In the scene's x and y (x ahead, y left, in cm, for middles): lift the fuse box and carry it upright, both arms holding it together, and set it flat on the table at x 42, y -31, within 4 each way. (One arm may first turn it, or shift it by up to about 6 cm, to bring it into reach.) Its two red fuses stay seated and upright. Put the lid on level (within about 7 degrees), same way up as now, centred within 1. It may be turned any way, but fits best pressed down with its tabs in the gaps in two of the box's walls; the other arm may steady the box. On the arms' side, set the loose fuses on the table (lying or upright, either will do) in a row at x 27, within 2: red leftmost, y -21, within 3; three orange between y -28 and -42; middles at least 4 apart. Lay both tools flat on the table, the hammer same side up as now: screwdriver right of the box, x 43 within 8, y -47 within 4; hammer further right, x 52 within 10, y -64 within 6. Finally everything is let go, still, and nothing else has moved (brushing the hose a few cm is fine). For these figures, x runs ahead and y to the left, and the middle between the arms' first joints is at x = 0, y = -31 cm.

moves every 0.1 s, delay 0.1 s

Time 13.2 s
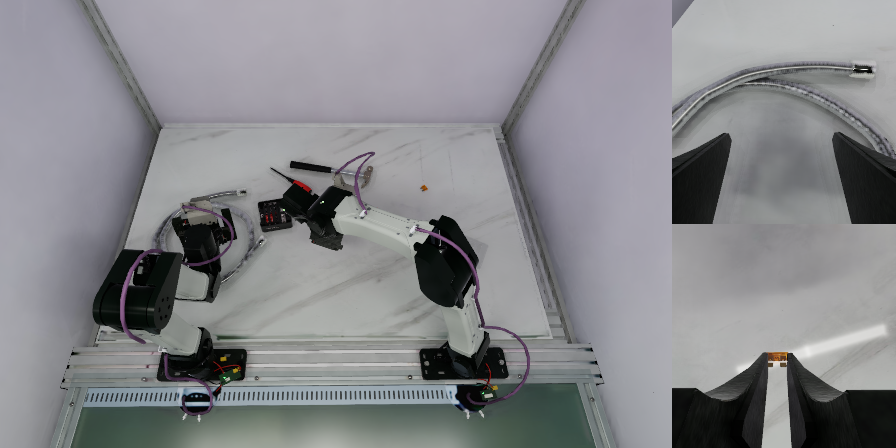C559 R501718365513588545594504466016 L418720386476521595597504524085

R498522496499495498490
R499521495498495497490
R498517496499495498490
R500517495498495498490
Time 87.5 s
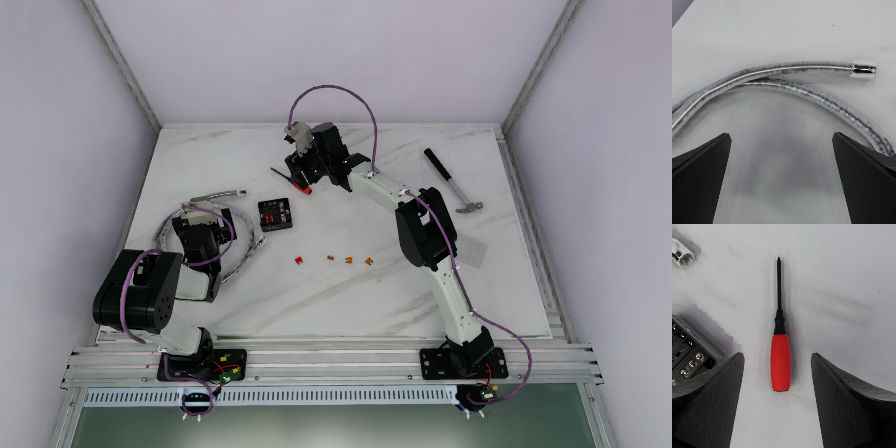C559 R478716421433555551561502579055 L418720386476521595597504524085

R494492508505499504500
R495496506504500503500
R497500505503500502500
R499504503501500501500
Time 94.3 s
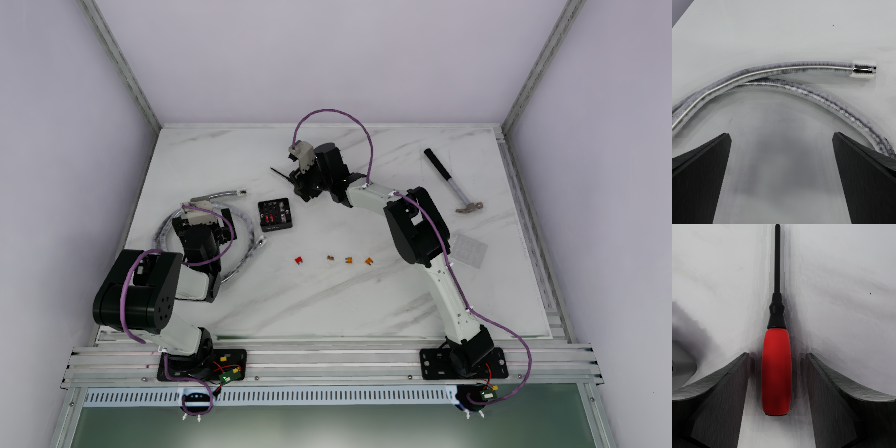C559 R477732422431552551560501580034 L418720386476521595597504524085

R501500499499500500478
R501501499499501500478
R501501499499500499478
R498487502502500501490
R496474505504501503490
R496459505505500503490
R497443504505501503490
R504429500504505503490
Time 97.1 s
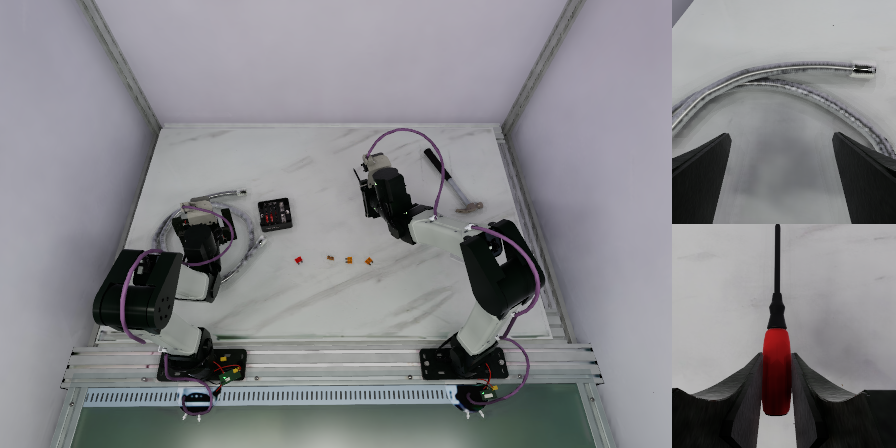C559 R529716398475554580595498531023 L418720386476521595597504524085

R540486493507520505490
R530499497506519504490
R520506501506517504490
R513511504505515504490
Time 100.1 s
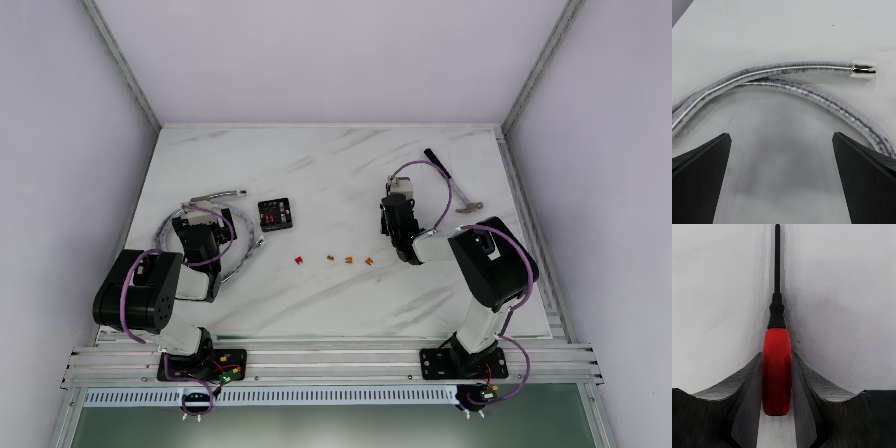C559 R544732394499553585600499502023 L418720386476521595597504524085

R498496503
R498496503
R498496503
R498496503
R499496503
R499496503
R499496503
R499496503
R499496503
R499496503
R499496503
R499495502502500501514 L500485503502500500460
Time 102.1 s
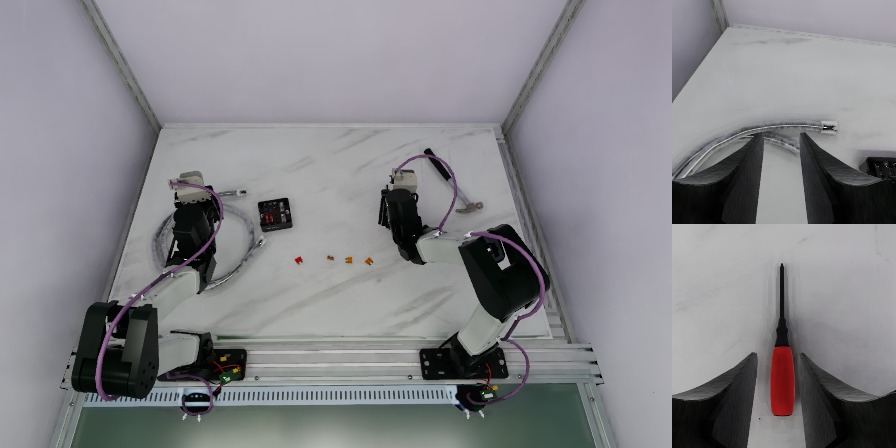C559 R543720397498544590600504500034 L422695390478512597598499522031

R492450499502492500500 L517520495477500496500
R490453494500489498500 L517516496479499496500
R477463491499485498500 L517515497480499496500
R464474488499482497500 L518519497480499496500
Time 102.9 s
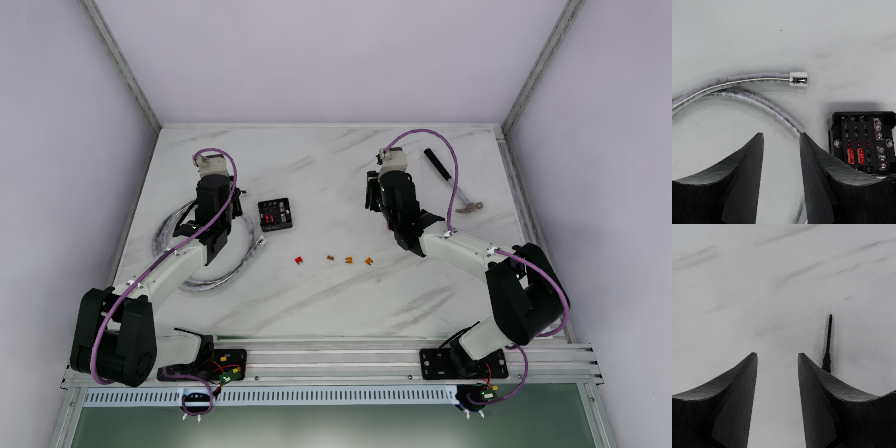C559 R528699396480536591598507519034 L435702391484546587598500518031

R463511491498484495500 L510507494487498498500
R462506492500484496500 L511507494487498498500
R460497493502484498500 L513508493486499497500
R451494492504482499500 L516507495485499497500
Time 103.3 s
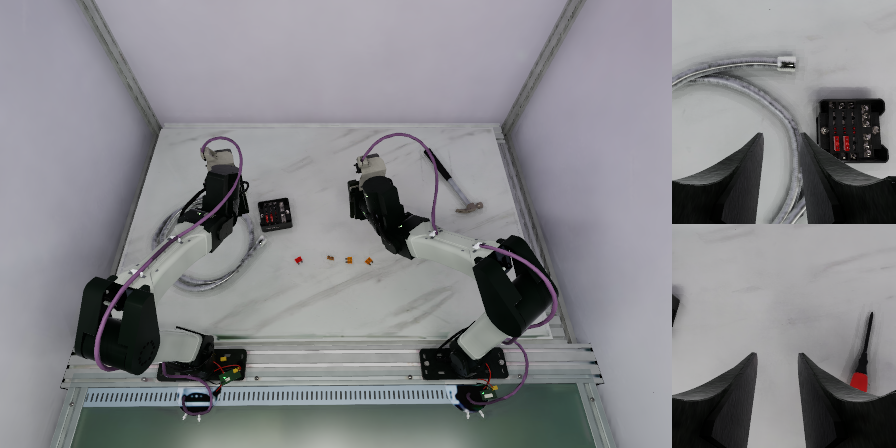C559 R517704393470540586595504531034 L439703390485556582598499518031

R459493494503484499500 L513505496488499497500
R460494493503484499500 L515507495487500497500
R459493494504484499500 L516508493486500497500
R454493492504482500500 L520507495485501496500
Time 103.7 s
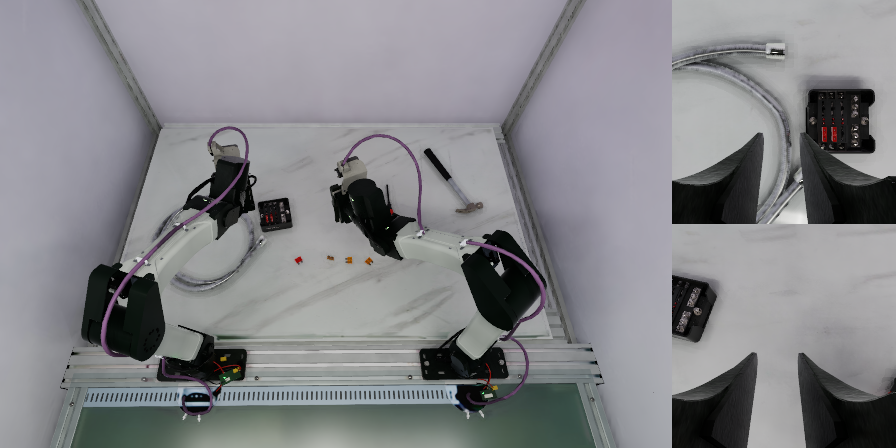C559 R505704390459539583590504543034 L443703391486564576598499519031

R448495490504480499500 L523508495483501495500
R448496489504480499500 L524511493481501495500
R459495492504484499500 L519511492484501496500
R466499493504486500500 L514521487486500498500
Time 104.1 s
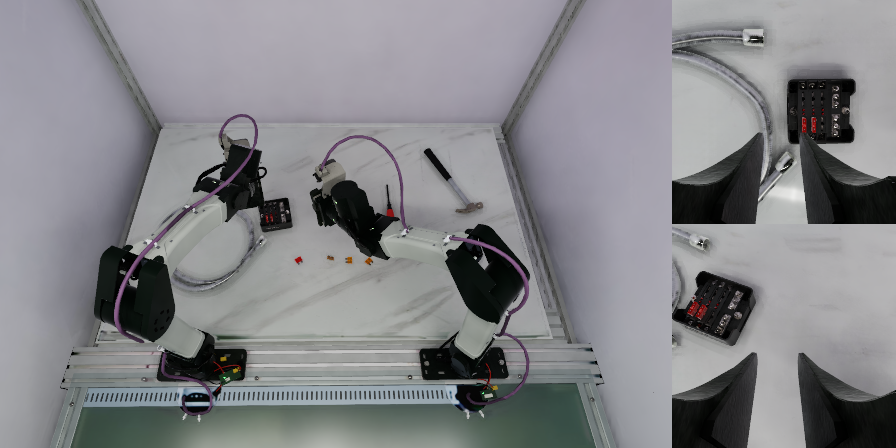C559 R492704388448538577583503555034 L449704392490573567598497518031

R472504494504488500500 L507527483488500499500
R478503497503491500500 L504524485491499500500
R485507497502493499500 L501525486492500501500
R491506497502494499500 L499525485492500502500
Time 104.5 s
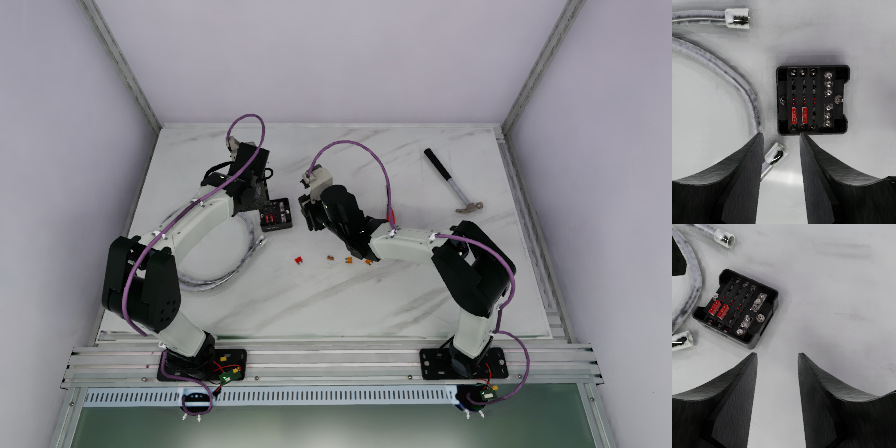C559 R486708387443537573579502561034 L452708390492578562598496518031

R495505497502495499500 L498524486493500502500
R496509497501495499500 L499522489494500501500
R498512495500495498500 L500519491495500501500
R500515493499495497500 L501515493496500500500
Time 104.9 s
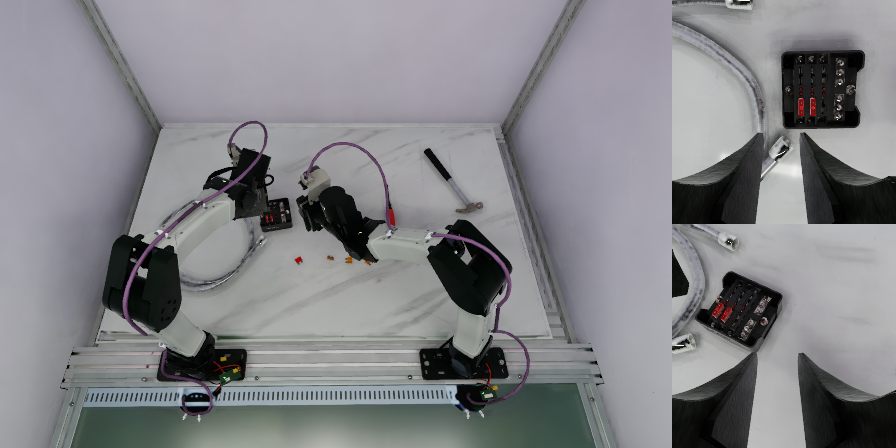C559 R484708387442536573579502562034 L451712388491580559598499518031

R502517492499495496500 L501511495497500500500
R503517491498495496500 L501510495
R503518491498495495500 L501509496
R503516492498496496500 L501509495
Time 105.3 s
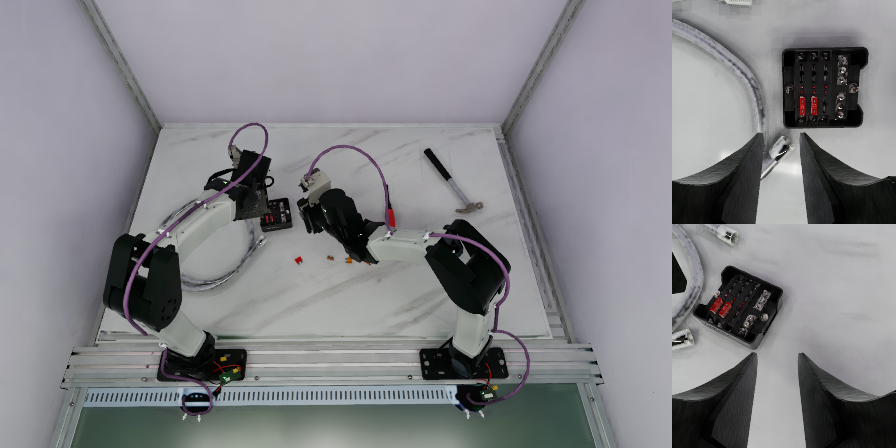C559 R485710386442537573578502562034 L451713387491581558598499518031

R502513493499496496500 L501509495
R501512493499496496500 L501509495
R500510494499496497500 L501509495
R500510494499495497500 L501509495
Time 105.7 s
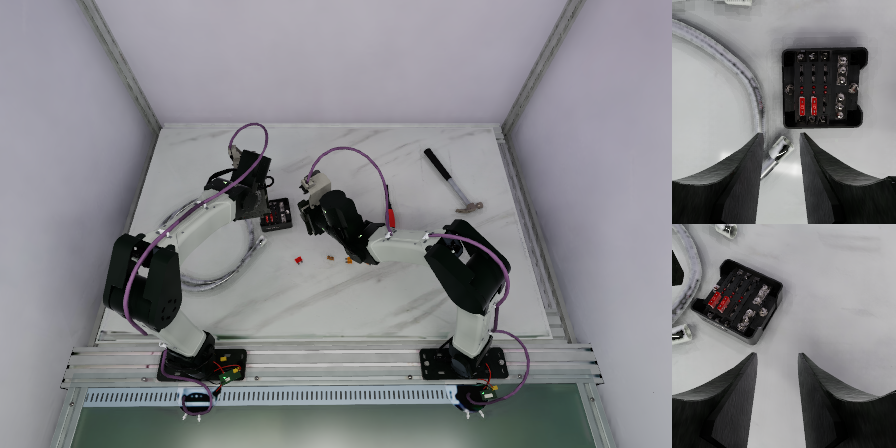C559 R485711386442537572578502562034 L451713387491581558598499518031

R500510494499495497500 L501508496
R500510494499495497500 L500506497
R501510494499496497500 L500503498
R501510494499496497500
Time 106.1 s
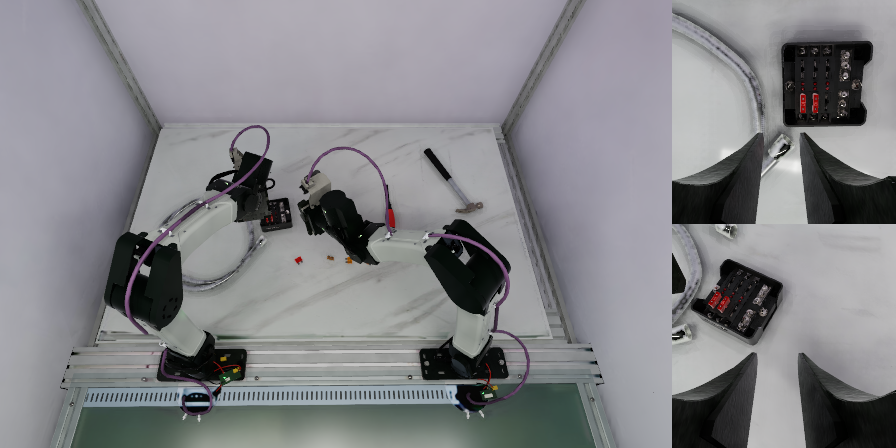C559 R485711386442537572578502562034 L451715386490582557598499518031

R501510494499496497500
R500510494499496497500
R500510494499496497500
R500509495499496497500
R500507495500496497500
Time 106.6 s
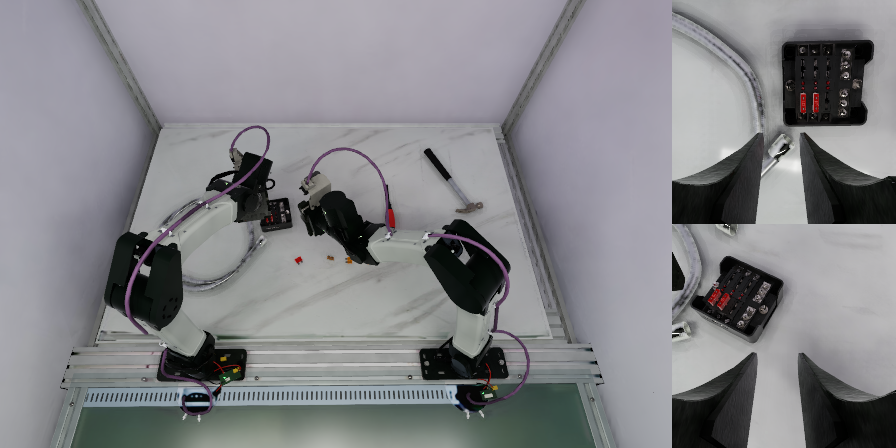C559 R485712386442538572578501562034 L451715386490582557598499518031

R500506496500496497500
R500506496500497497500
R500506496499497498500
R500506496499497498500
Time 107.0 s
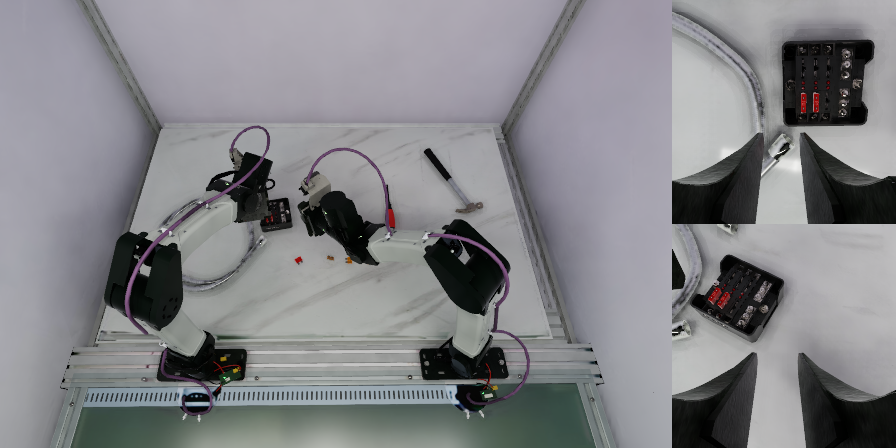C559 R485712385442538572578501563034 L451715386490582557598499518031

R500506496499497498500
R500506496499497498500
R500506496499497498500
R500506496499497498500
R501506496499497498500
R501506497
R501504498
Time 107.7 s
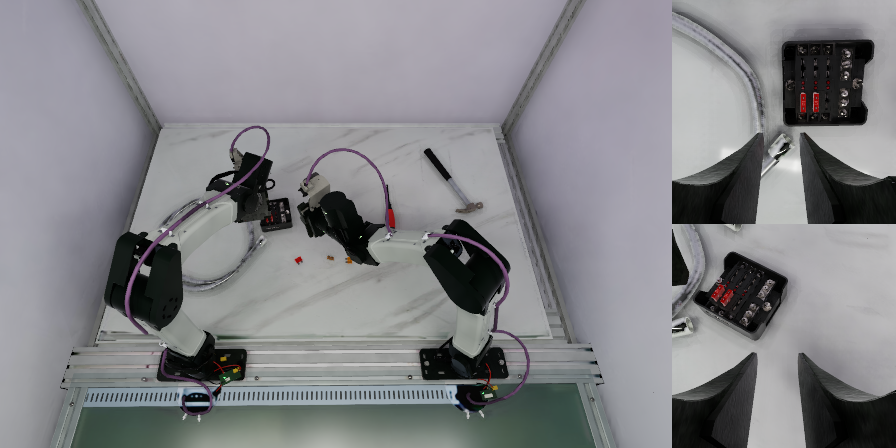C559 R485713385440539570576501565034 L451715386490582557598499518031

R501502500
R502502500
R502502500
R502502501 L499508501500499500492
R502502500 L499515503500499500492
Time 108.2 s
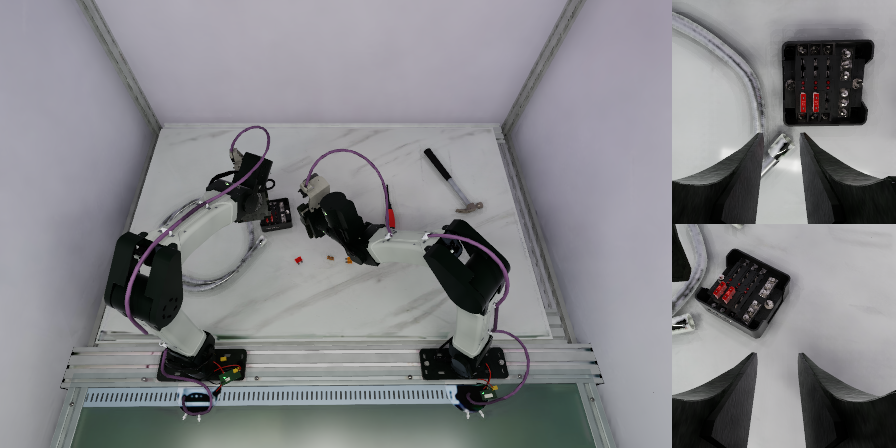C559 R485713384440539569576501565034 L451715386490582556598499518030

R502502501 L499522505500499500494
R502502501 L500522508
R502502501 L500518510
R502502501 L500514510
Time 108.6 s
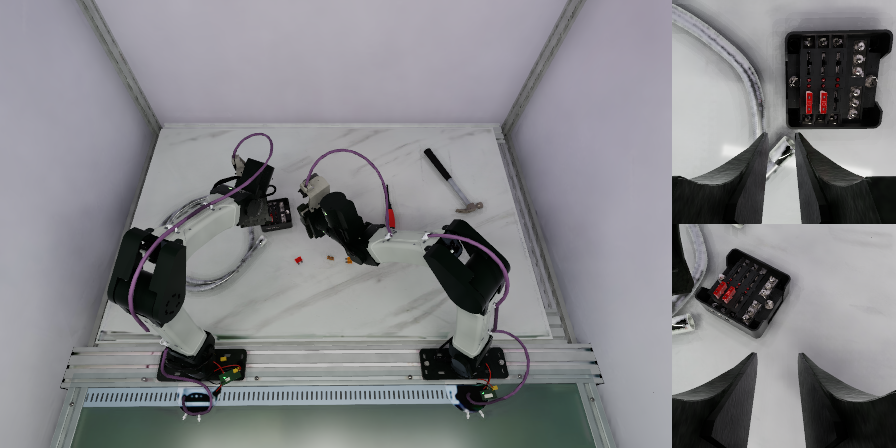C559 R485713384440539569576501565034 L451722385490583554598501518023

R502502501 L500510511503499499500
R502502501 L500509510503500499500
R502502501 L500510509
R502502500 L500508507
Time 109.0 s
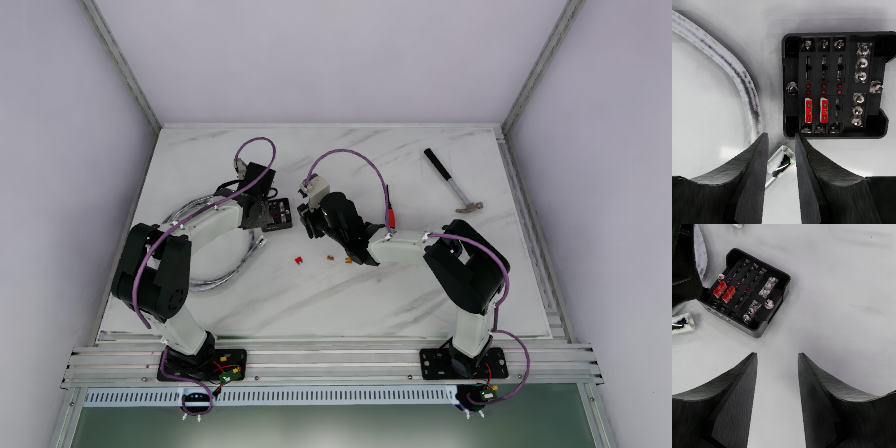C559 R485713384440539569576500566034 L451725386490583555598500518023

L499508507
L499508508
L498508507
L498507506
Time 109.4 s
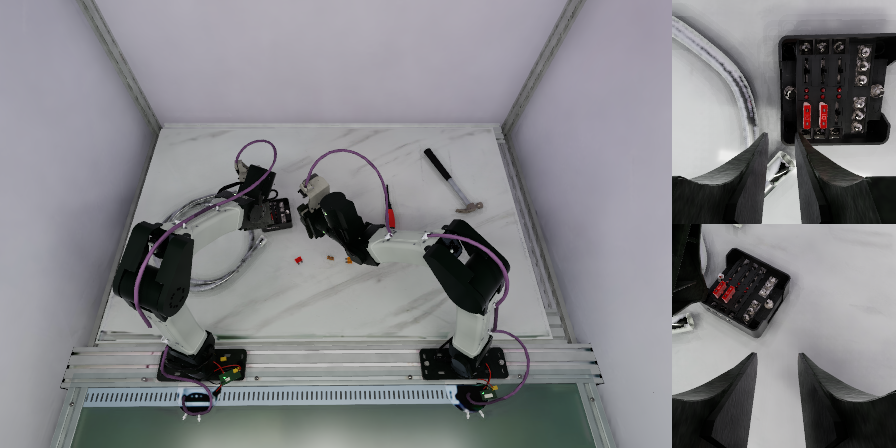C559 R485713384440539569575500566034 L452727387491582556598499518023

L498505504
L497503504
L497503504
L497503503
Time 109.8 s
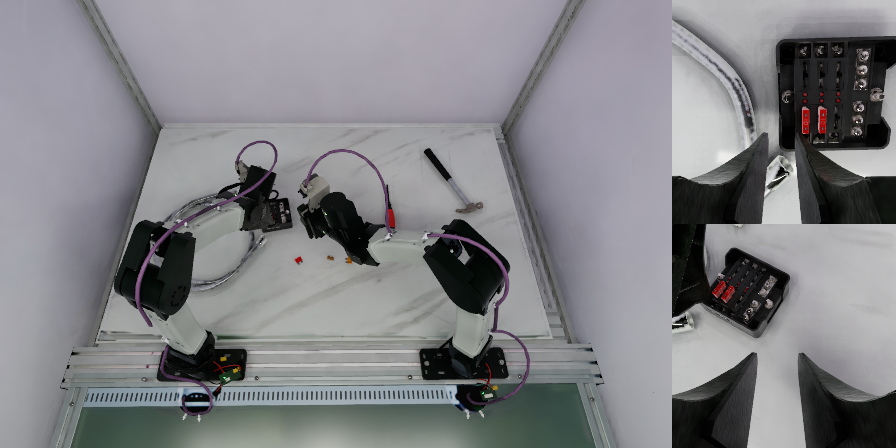C559 R485713384440539569575500566034 L452728387491582556598499518023

L497503503
L497503504
L497503504
L497503503
L497503503
L497503503
L497503503
L497503503
L497503503
L497502503
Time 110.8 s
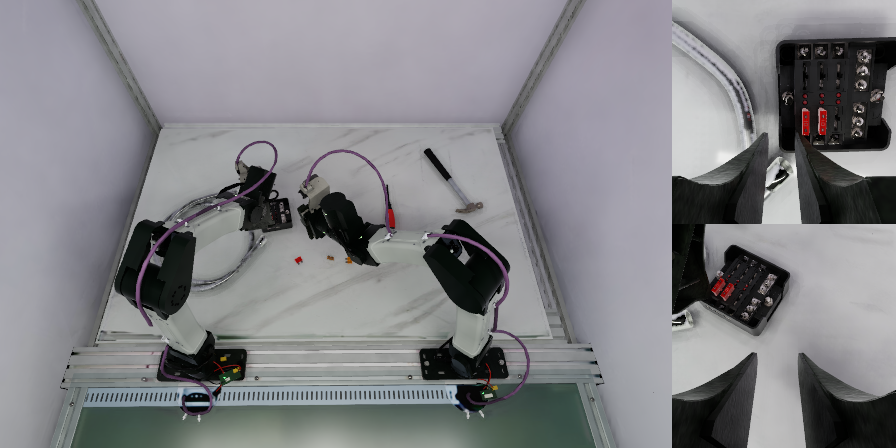C559 R485714384440540569575500566034 L452728387491582556598499518023

L498501502
L498501501
L499502500
L499502500
L499502500
L499502500
L499502500
L499501500
L498501500
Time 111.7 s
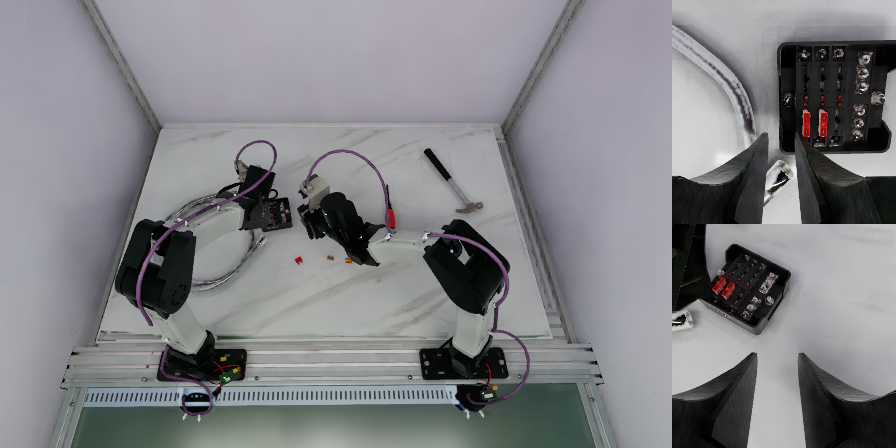C559 R485714384440540569575500566034 L452728388491582557598498518023

L498501500
R497494502501500501488 L499501500500500501477
R495490504502501502488 L499501499499500501477
R493484508503500503491 L498497499500499501486
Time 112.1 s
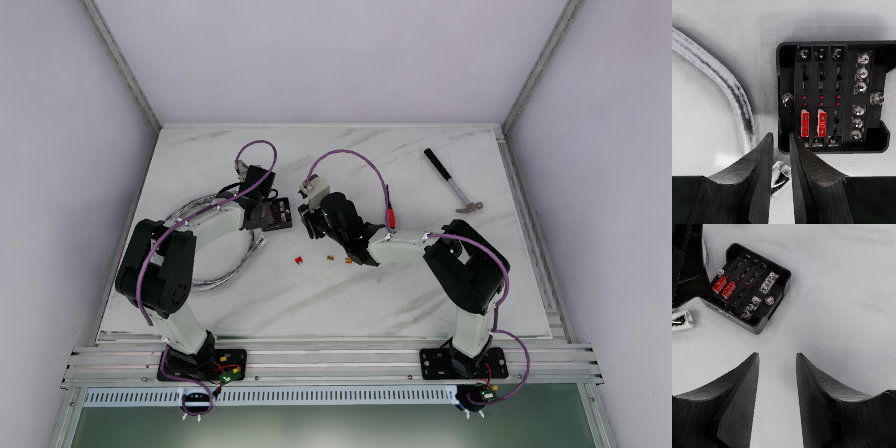C559 R485714384440540569575500566027 L452728388491582557598498518010

R491479511504500504500 L499492500502499500500
R490478513504500504500 L500491501502507500500
R489479513504500504500 L500490503502514500500
R491484513503500503500 L502488507503521500496
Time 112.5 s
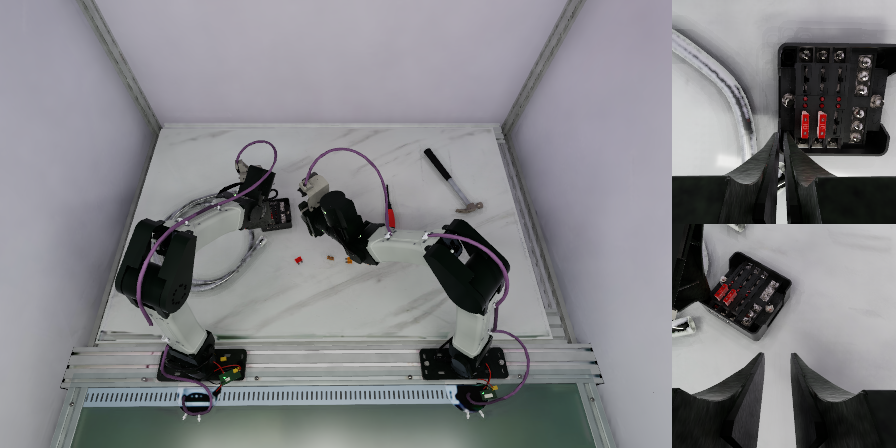C559 R484712385439538570575500566022 L452728389492582557599498516006

R493490512 L504485509504525500496
R494492513 L508484512505528500496
R494493513 L511483515505530500496
R494492513 L513484516505531499496
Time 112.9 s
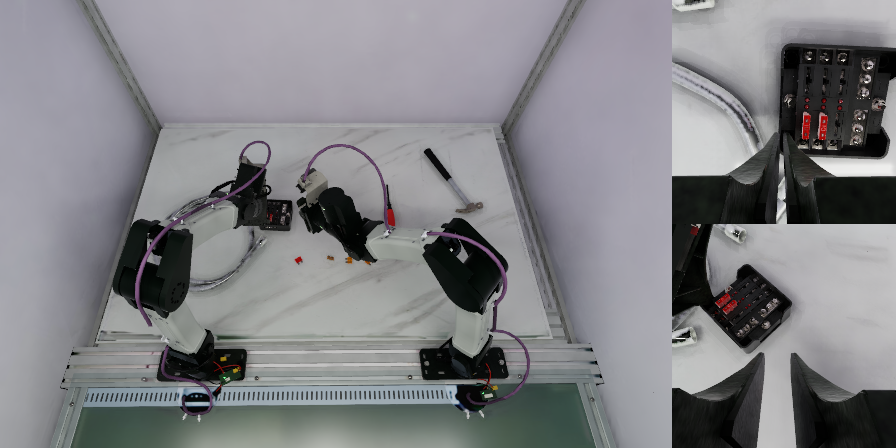C559 R483710387439537570576501565022 L451728390503582557600499496005

R494492512 L514484518505531499496
R494492512 L516484519505531499496
R495491512 L517484519506531499496
R495491512 L518484517505531498497
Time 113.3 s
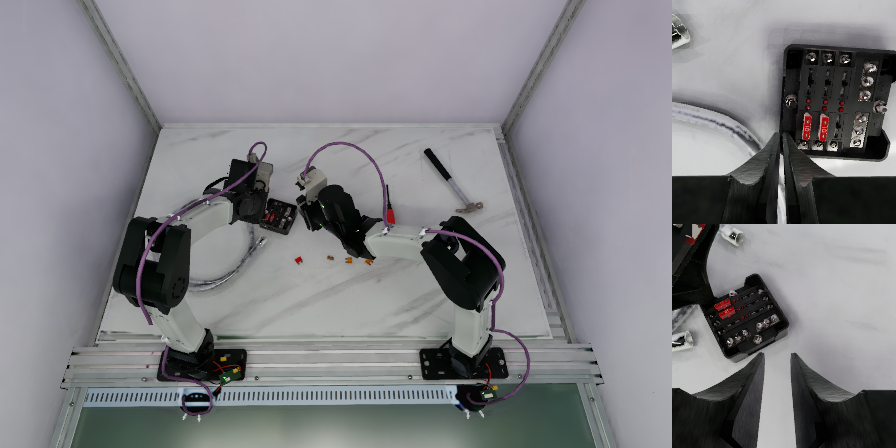C559 R483711388439537570576501565022 L452728393517582555596500471005

R495491511 L518484514505531498497
R494492510 L518485514504531498497
R494492510 L519485511504531499497
R494492510 L519485510503531499497
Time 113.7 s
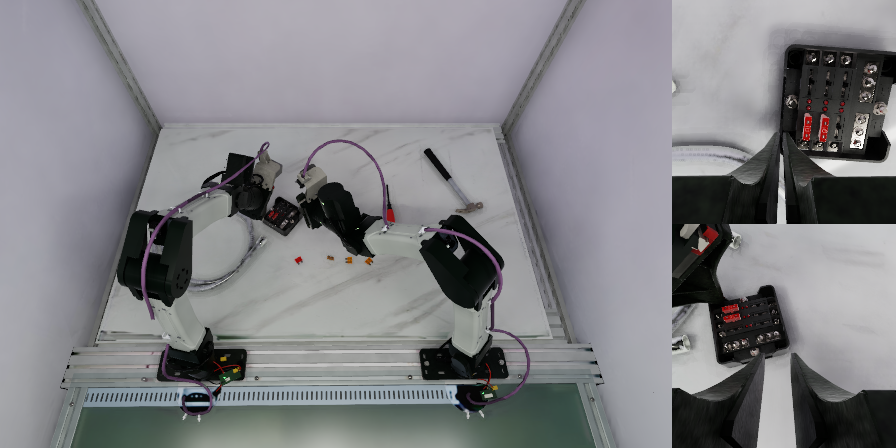C559 R482710390439537570576501565022 L455728396531581549585500447004

R495492510 L519486508503531499497
R497496507501499501500 L514489502501523498497
R499500505501499500500 L510492497500516498497
R500502503500499499500 L507494493499509498497
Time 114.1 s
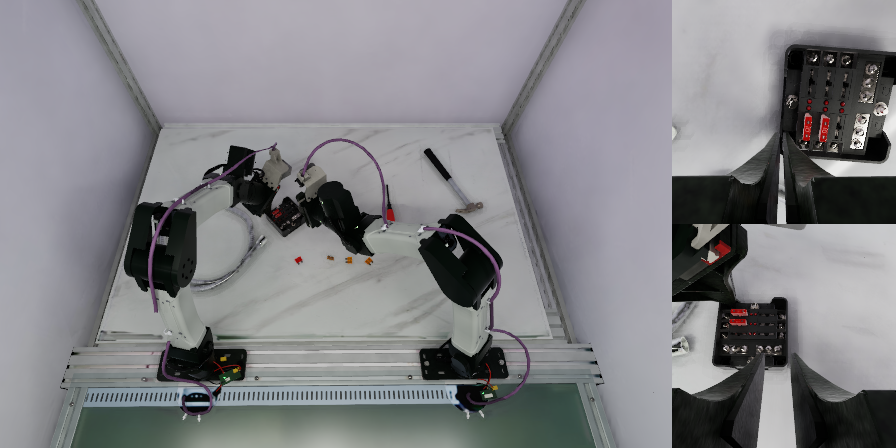C559 R482711390439537570576501566022 L459728398541581542570501429004

R501505502 L505496492498506498497
R501507500499500499500 L505498490497504498497
R503510500499500498500 L504500489496503498497
R504512499 L503502487496503498497
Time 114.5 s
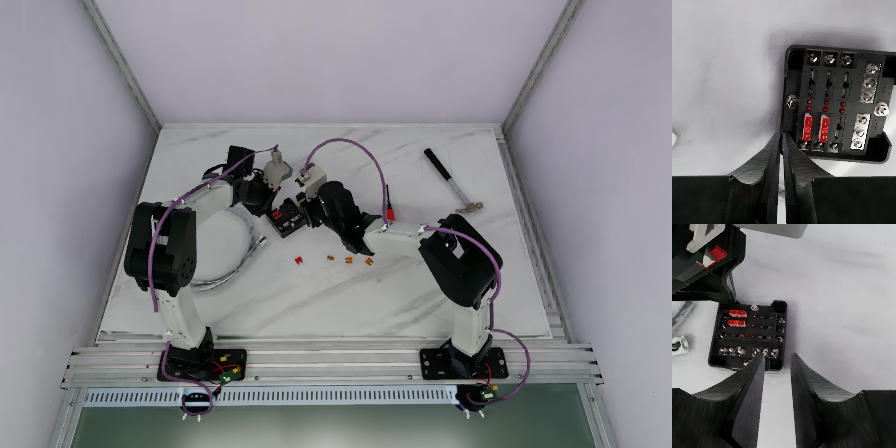C559 R482711390439537570575500566022 L459728397543581540567501426004

R503512499498500498500 L503503486495503498497
R502509500 L503502487495503499497
R500505502 L503503487495503499497
R500504502 L503502487495502499497
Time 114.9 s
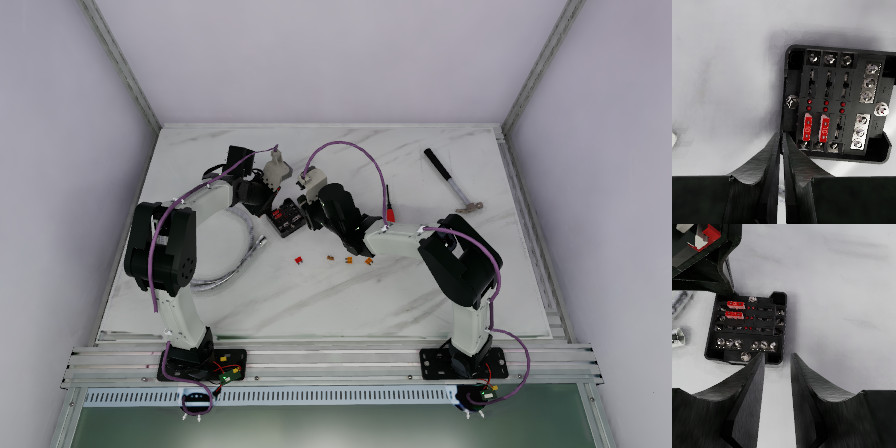C559 R483713390439539569575500566022 L459728397543581540567501426004

R500504502 L503502487495502499497
R500504502 L503502487495502499497
R500504502 L503502487495502499497
R500503502 L503502487495502499497
L503502487495502499497
R500498502 L503502487495502499497
R499497501 L503502488496502499497
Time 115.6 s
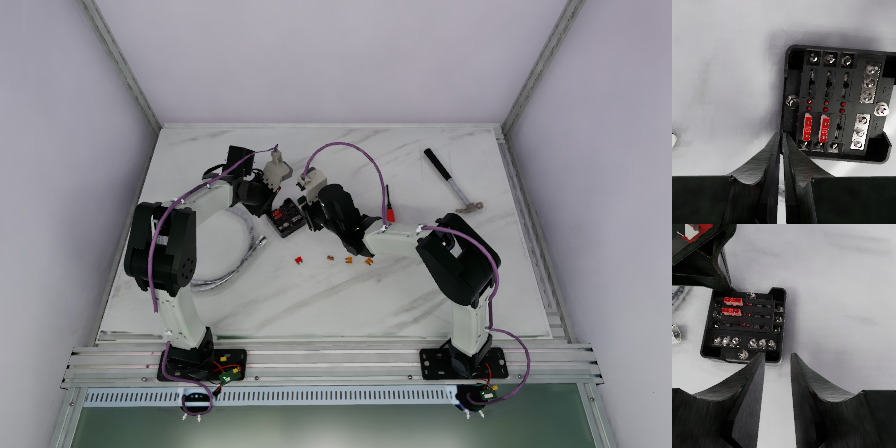C559 R484715390440540569575500566022 L459728397543581540567501425004

R499497501 L502502488496501499497
R499497501 L502502490496501499497
R499497501 L501502490496500499497
R499497501 L501502491496500499497
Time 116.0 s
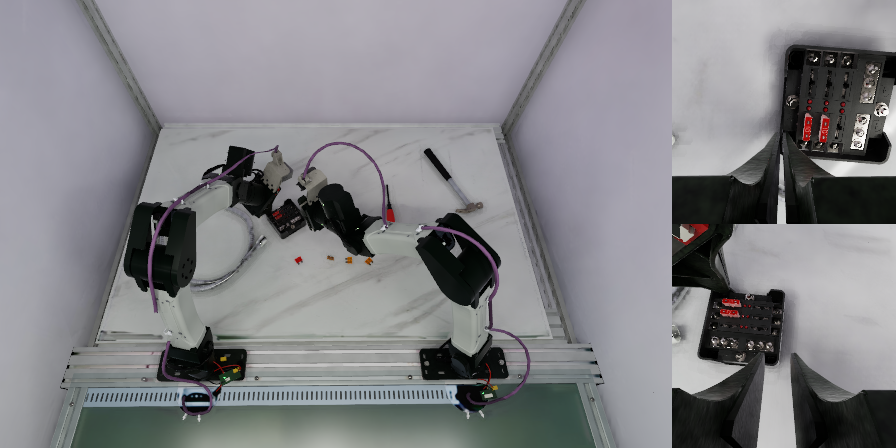C559 R484715390440540569575500566022 L459728397544581539565501424004

R499497501 L501502491496500499497
R499497501 L501502491496500499497
R499497501 L502502491496500499497
R499497501 L502502491496500499497
R499497501 L502502491496500499497
R499497500 L501502491496500499497
R499497500 L501502491496500499497
R499497500 L501502492497500499497
R499497501 L501502493497500499497
R499497501 L501502493497499499497
R499497501 L501502493497499499497
R493499506502504501500 L501502493497499499497
R486501512503509502500 L501502493497499499497
R481503517504509504500 L500502493497499499497
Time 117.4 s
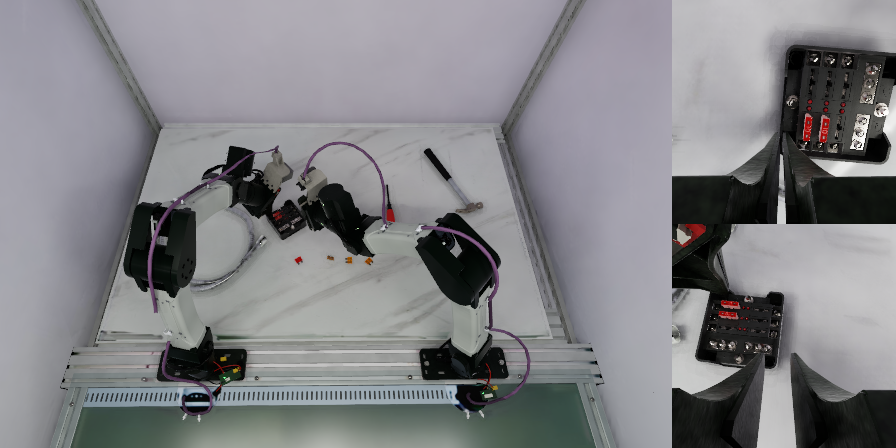C559 R483715390440540569576500565022 L459728396544581539565501424004

R479503520504509505500 L500502494497499499497
R481506517504507506500 L500502495
R483505516504505506500 L500502496
R487500511503504506500 L500502496
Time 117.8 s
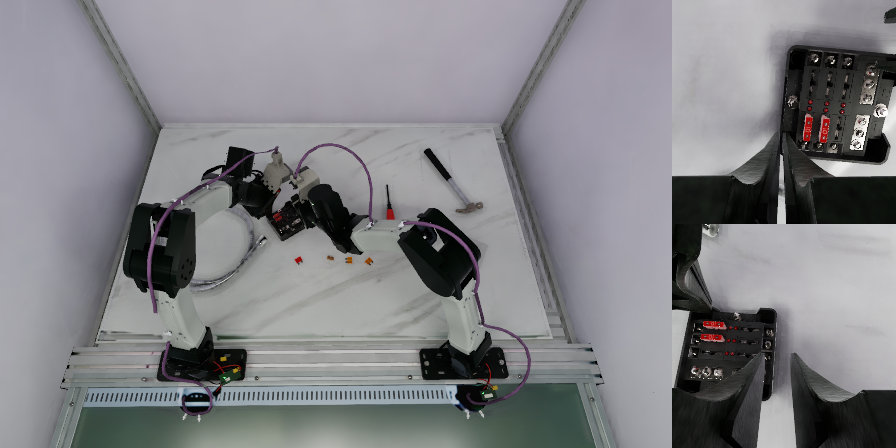C559 R480721396445540573579498561022 L460728395545581538565500424004

R489499508503503506500 L500502497
R490496507503503506500 L500502497
R492496505503502505500 L500501497
R495500502501502504500 L500501497
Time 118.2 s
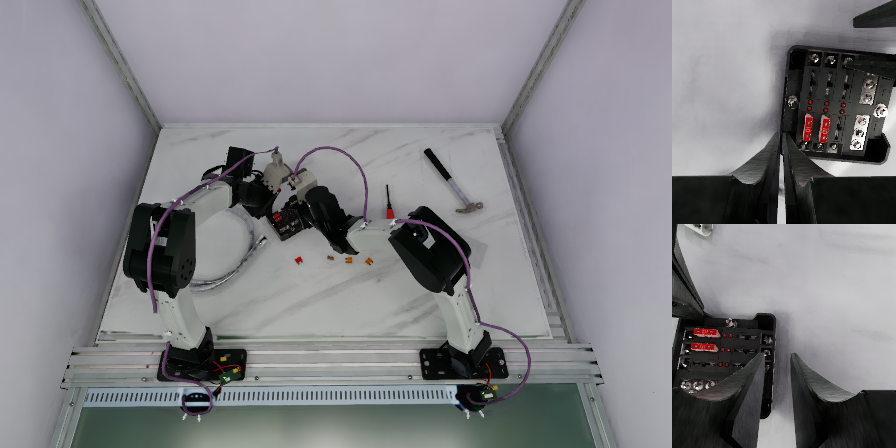C559 R478724397445540574580498560022 L460728395545581538565500424004

R498501499500502503500 L500501497
R499501498500502503500 L500502497
R500503497500502502500 L500502497
R501506496499502502500 L500501498
R503509495 L500501498
R503509494 L500501498
R503509495 L500501498
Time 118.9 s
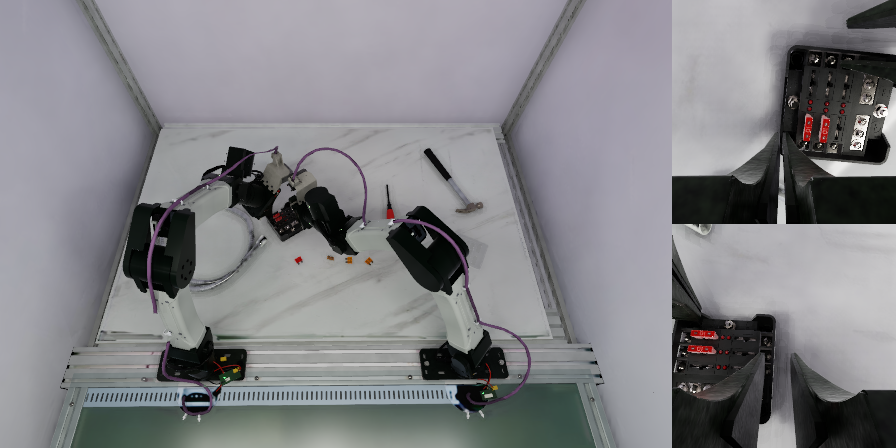C559 R478725397445540574580498560022 L460728395545581538565499424004

R501506496 L500501498
R500504497 L500501498
R500504497 L499501498
R501504497 L499502498
R501504497 L499502498
R500505496 L500501498
R501504497 L500501498
R501505497 L500501498
R501505497 L500502498
R501505497 L500501499
R501505496 L500501499
R501505496
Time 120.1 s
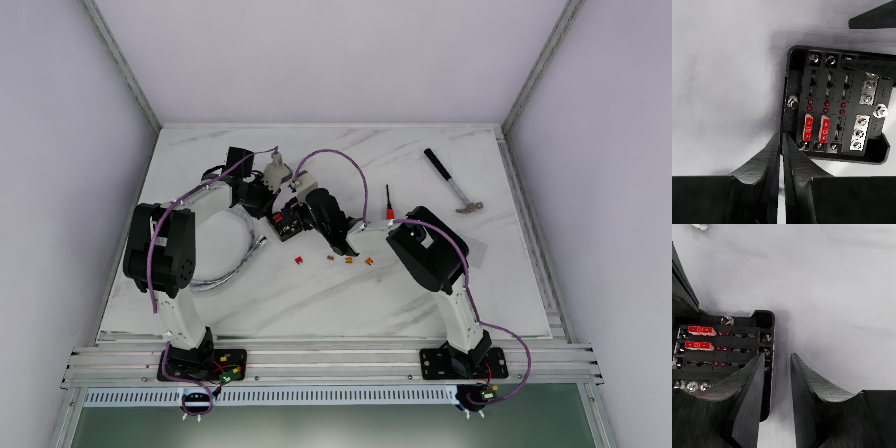C559 R479726397445540574580498560022 L460728395545581537565499424004

R501504497 L499501499
R500503498
R500503498
R500503498
R500503498
R500503498
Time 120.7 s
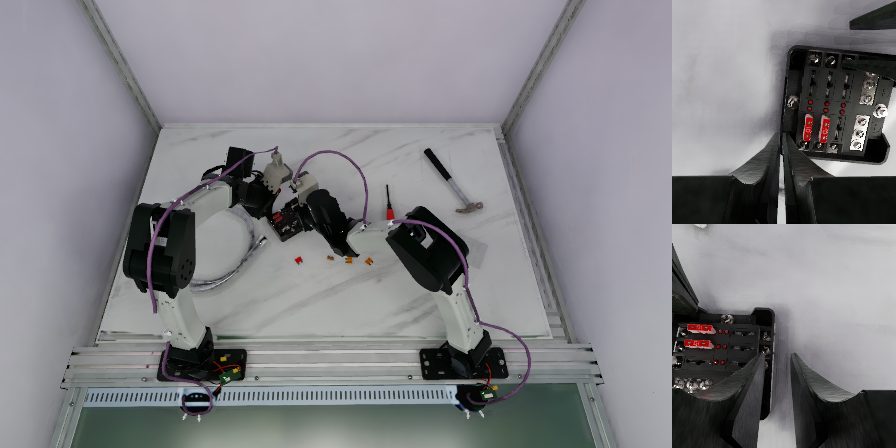C559 R479726397445540574580499560022 L460728395545581537565499424004

R500503498
R500502498
R500502498
R500502498
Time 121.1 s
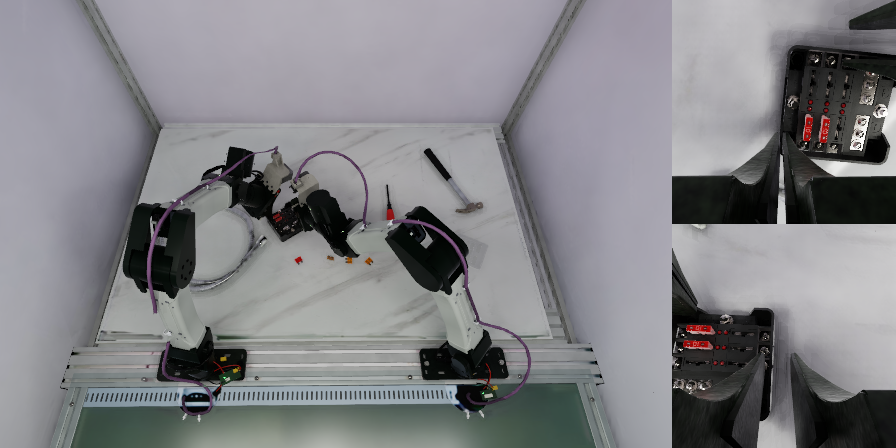C559 R479727397446539574581500559022 L460728395545581537565499424004

R500502497
R499502497
R499501497
R499501498
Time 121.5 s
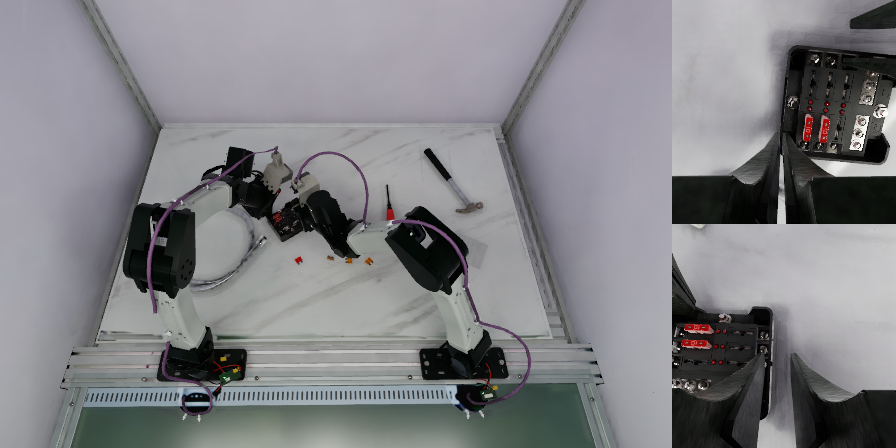C559 R479727397446539574581500559022 L460728395545581537565499424004

R499501498
R495497498500500500478
R490493498501500501478
R490493498501500501487 L501492504502500500497
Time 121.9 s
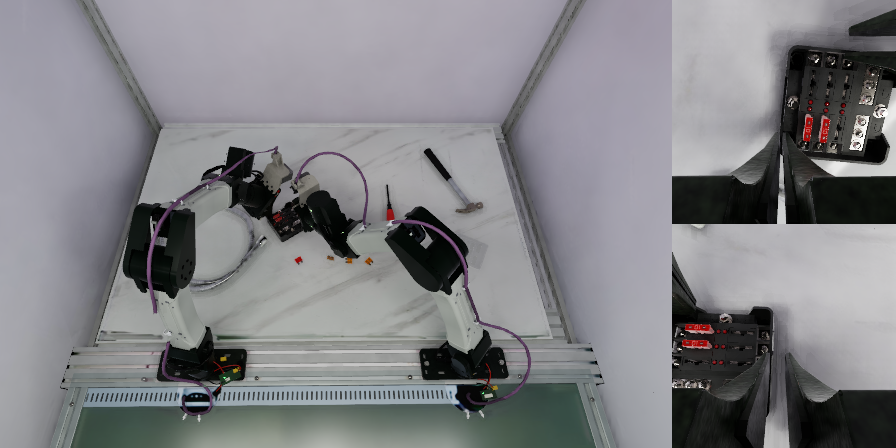C559 R479727396446539575581500559008 L460728395545581537565498424004

R494493502 L501483509506501500497
R491475504503500502500 L501470512508500500497
R488456507505499505500 L502457516510500499497
R490445506505499505499 L502446516510500499497
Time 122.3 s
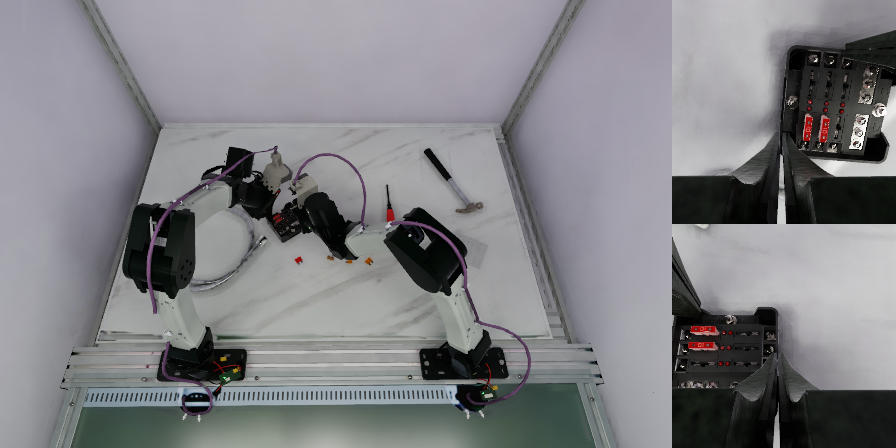C559 R478727395446539575581501558002 L459728394545582536566497425004

R494434507506500505499 L504436517511501499497
R508426509506500504499 L517430520512501497497
R519424511506499504499 L527429521512500497497
R532440512505498502499 L539444525511499497497
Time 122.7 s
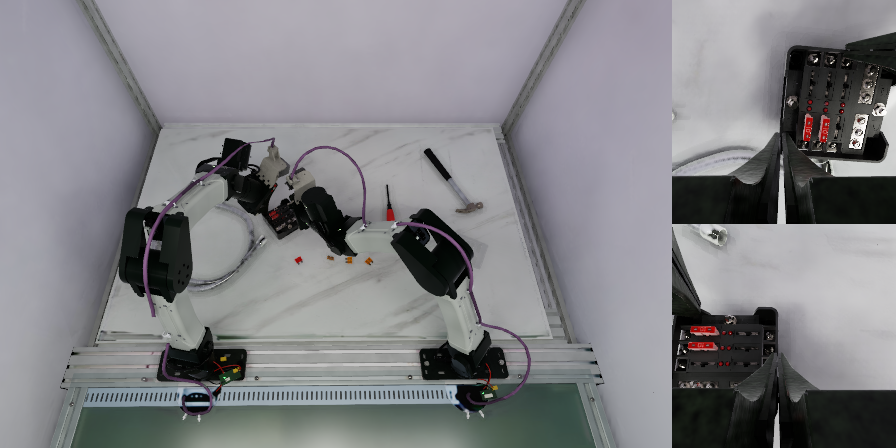C559 R477719395445539574581502559002 L459720393543583535567496426004

R540455514505496502499 L548460528510498497497
R541471511504496501499 L548475526508498497498
R543480511503495501499 L550486525506497497498
R542481513504495501499 L550489527506496497498
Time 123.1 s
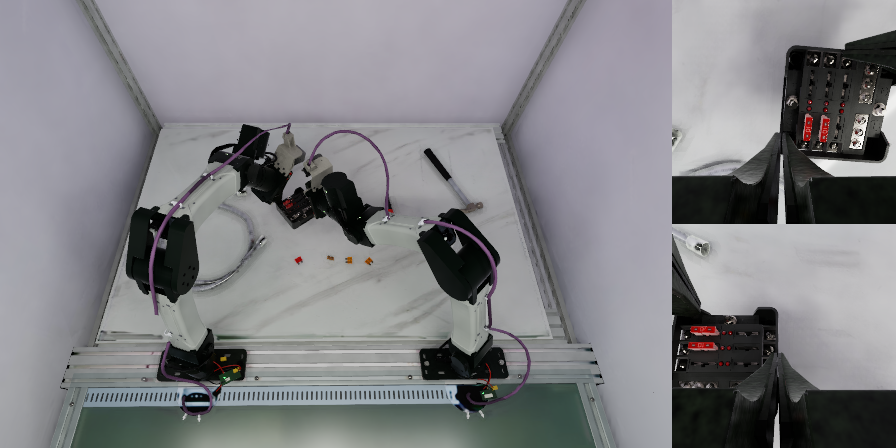C559 R488712398444539573580502560002 L470713396543583537568497426004

R538476514506495501499 L546485528507496497498
R540474517508495501499 L548483530509495497498
R540474518509495502499 L548483531510495497498
R536475516509495502499 L544484529510495498498
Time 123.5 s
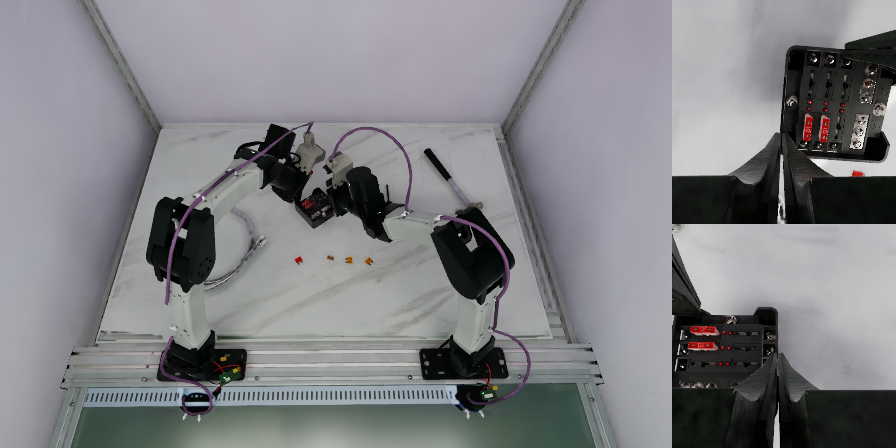C559 R500715400442542570578503563002 L482715398542584535570495428004

R528488514508495501499 L536496526510496498498
R519498513508495501499 L526505522509496499498
R513504512508496501499 L520511520509496499498
R508501512508497501499 L515508521509497499498
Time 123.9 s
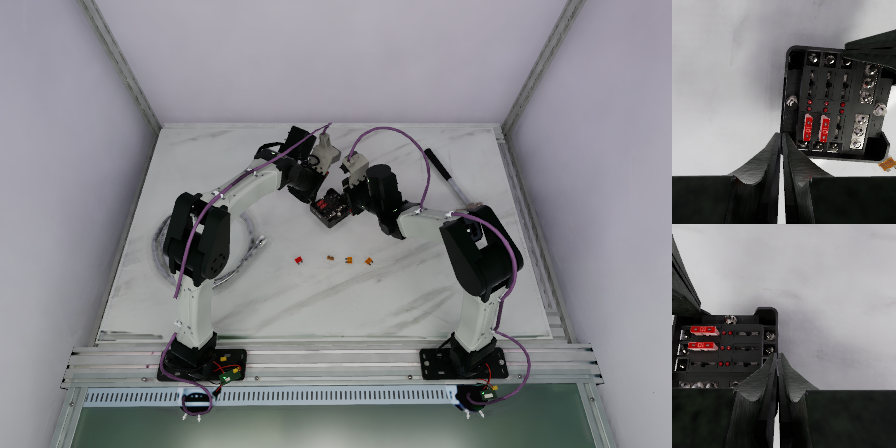C559 R509718402440543567576504565002 L491719399541584535572494431004

R504503511507497501499 L510511519508497499498
R503501511508498500499 L507508518509498499498
R503500512508498500499 L506506518509499499498
R503500512508499500499 L507506518509499499498
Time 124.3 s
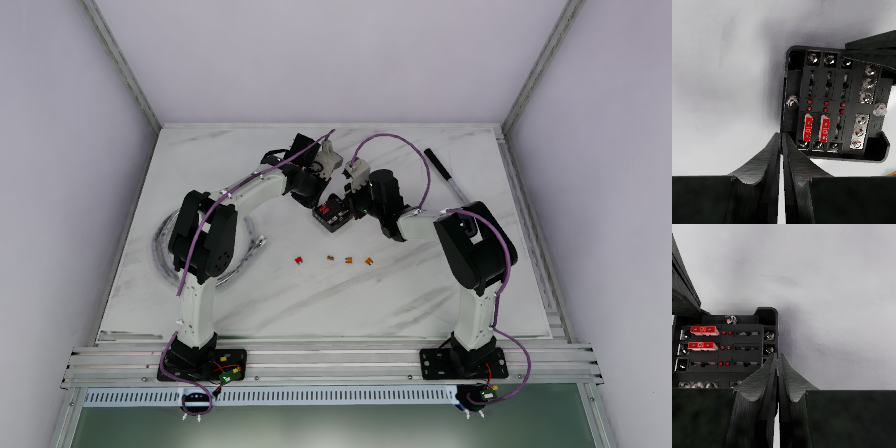C559 R510724402438544565574506567002 L492725398540585535573493432004

R504497512508499500499 L507503518509500500498
R505496512508500500499 L507502518509500499498
R505495512507500500499 L507500517509500499498
R505498511506500500499 L507503516508500499498
